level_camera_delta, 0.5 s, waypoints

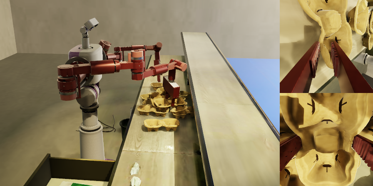R 206 758 1914, -1 97 22, 36 21 -91, 81. L 165 785 2475, 4 78 -62, -24 -60 -76, 17. Camera 851, 0 34 94, 100 0 0

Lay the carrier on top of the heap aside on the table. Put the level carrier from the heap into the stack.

R485469472499500500498 L493395427533488510499
